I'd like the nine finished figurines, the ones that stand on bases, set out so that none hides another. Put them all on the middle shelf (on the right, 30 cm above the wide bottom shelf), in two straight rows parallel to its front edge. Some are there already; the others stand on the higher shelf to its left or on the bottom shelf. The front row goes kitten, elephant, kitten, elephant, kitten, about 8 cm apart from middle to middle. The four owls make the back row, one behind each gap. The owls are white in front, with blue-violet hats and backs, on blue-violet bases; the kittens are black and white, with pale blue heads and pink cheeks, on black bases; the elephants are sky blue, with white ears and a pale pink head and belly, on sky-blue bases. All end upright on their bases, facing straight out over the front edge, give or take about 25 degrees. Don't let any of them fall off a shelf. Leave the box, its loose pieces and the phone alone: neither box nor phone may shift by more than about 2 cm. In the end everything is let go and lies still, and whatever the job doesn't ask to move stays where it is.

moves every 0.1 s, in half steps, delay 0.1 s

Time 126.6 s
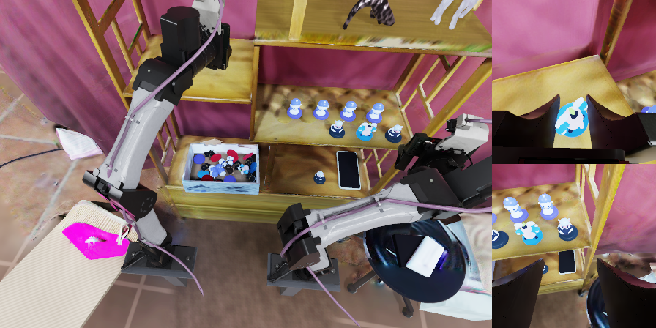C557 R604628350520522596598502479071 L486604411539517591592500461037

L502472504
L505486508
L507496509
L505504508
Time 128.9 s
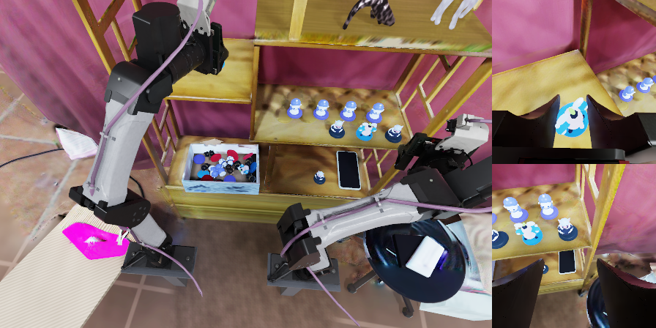C557 R604628350520522596598502479071 L486594393549515586587499450037

L527516409496526504490
L517512434498520504490
L519510432500520502490
L527518427500522502490
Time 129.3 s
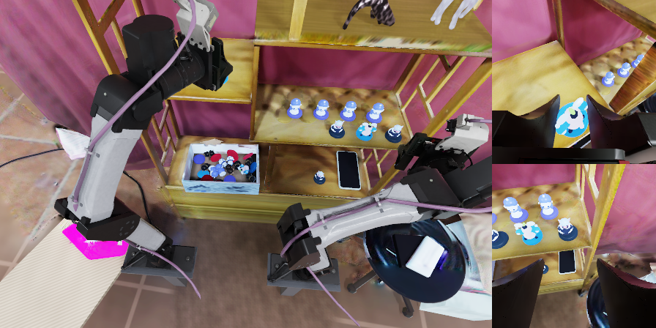C557 R604628350520522596598502479071 L489594381559516579580500441036

L535520414500526502490
L520512440500518500490
L525514447502516498490
L539526446502518500490
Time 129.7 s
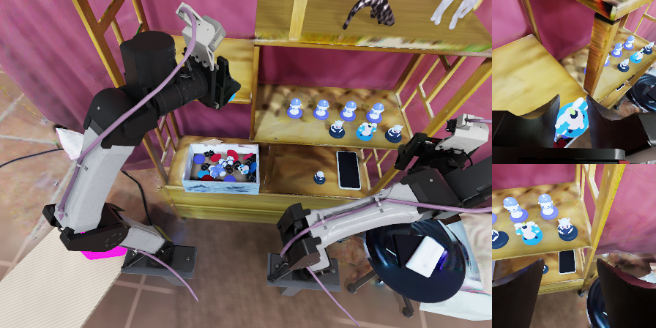C557 R604628350520522596598502479071 L494596370568516571572500431036

L552536438500522500490
L555542452500518500490
L559548466500516500490
L561554471500514500490
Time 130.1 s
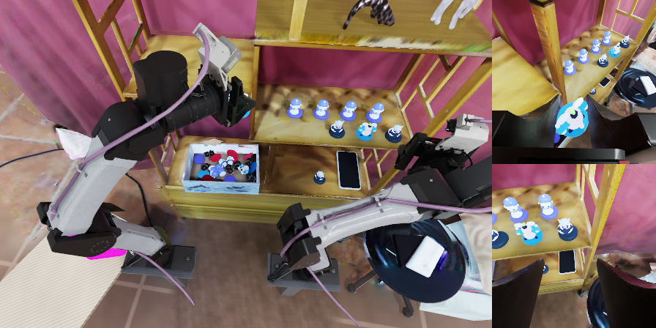C557 R604628350520522596598502479071 L504600360578514561562500421036

L565560485498512500490
L564560493498510500490
L564560501498508500490
L546550501498506502490
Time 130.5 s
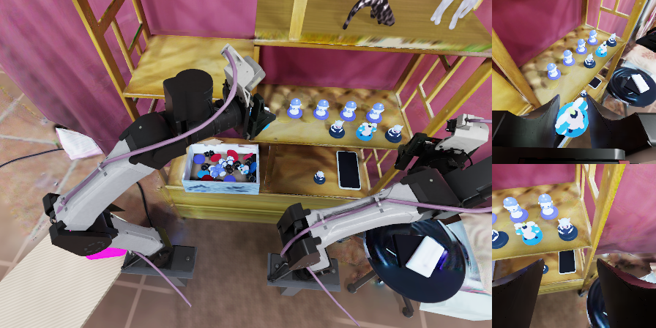C557 R604628350520522596598502479071 L515606358583511555555500417036

L551558509496504504490
L558560514
L570566519
L552562515497502506490
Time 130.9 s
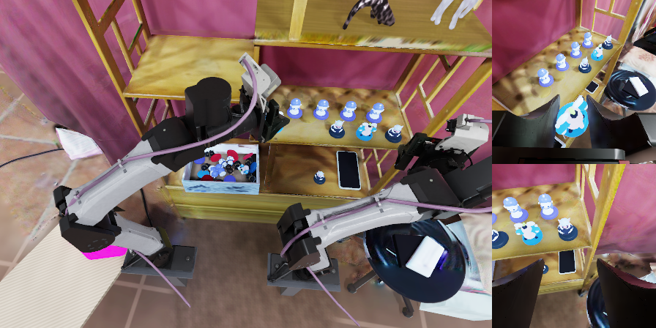C557 R604628350520522596598502479071 L524611360584510553553500415036

L548564521495498507490
L551556525
L562562532498496504490
L547564523495496507490
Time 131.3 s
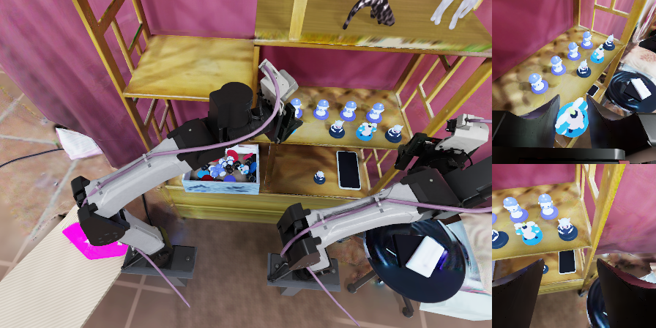C557 R604628350520522596598502479071 L533617364584510553553500415036

L543568528495494509490
L544558536496492504490
L553562545496490504490
L538556534494492505490
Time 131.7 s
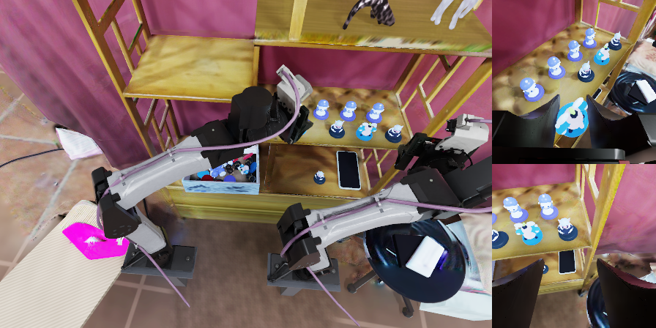C557 R604628350520522596598502479071 L541625369583512554555501416036

L532548539496490504490
L526528541500490498490
L529526543500490498490
L520520534498492498490
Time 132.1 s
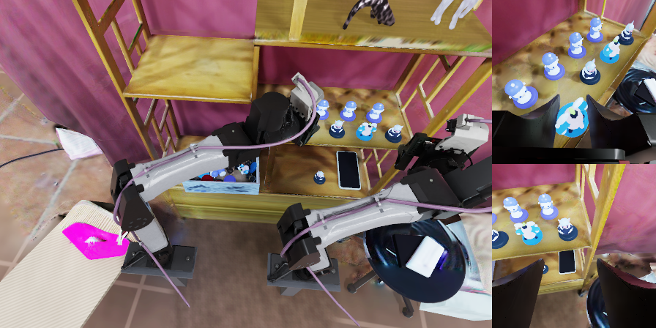C557 R604628350520522596598502479071 L548634374581516556557501418036

L511512531500490498490
L507502529501490494490
L507500529501492494490
L505508528500492496490
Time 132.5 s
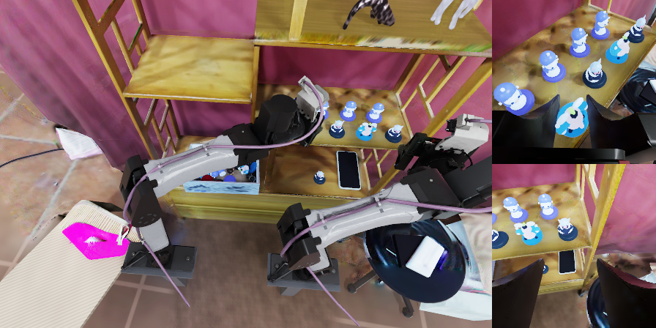C557 R604628350520522596598502479071 L551638378580517558558502419036

L502506524500492496490
L502504518500494496490
L500504516500494496490
L500510516500494496490
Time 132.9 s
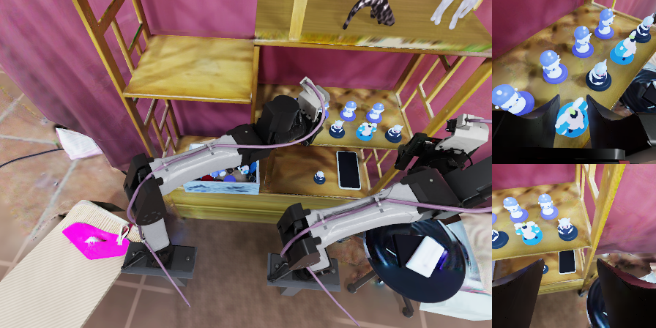C557 R604628350520522596598502479071 L552640380579518559559502419036

L500516516500494496490
L497522514498494498490
L495528513496494502490
L493534513494494505490
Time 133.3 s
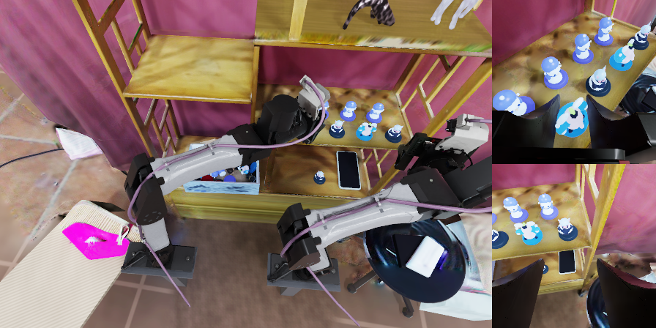C557 R604628350520522596598502479071 L553639380579514559560501420036

L495532511494496503490
L495530511494496503490
L495530511494496503490
L495530509496496502490
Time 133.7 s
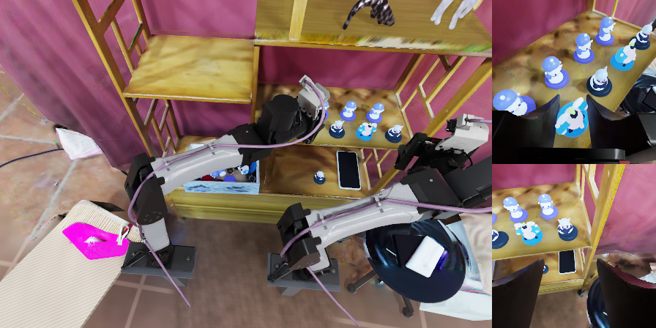C557 R604628350520522596598502479071 L553639381579514560560501420036

L497528506496496502490
L496518504
L498508504
L498506502
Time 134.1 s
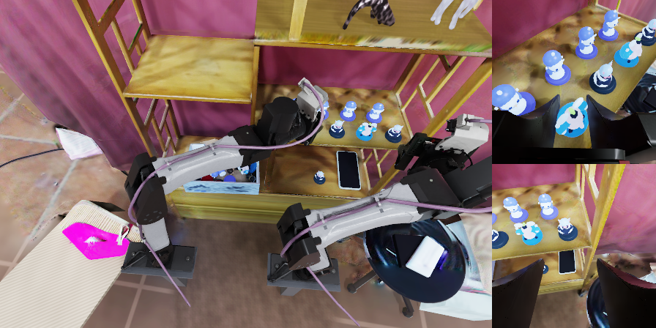C557 R604628350520522596598502479071 L552642381578516560561500421036

R500500500500500500488 L498508502500500502536
R500500500500500500488 L498506502500500502536
R500500500500500500493 L498504502500500502528
L500496498
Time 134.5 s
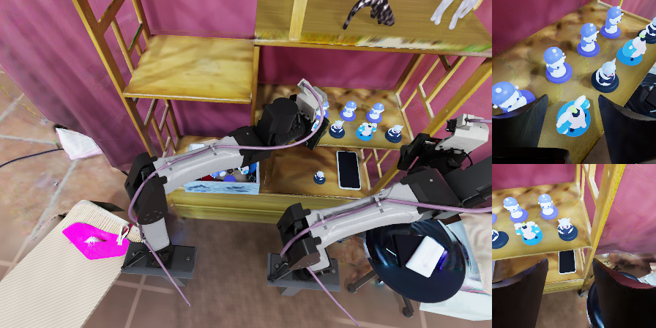C557 R604628350520522596598502479060 L552643382578517561562500421071

L502494498
L502494498
L502494498
R494512501 L491488489
R490524503500504500500 L480482482
R479550506498506502500 L471478473
R471566507498510504500 L460466466
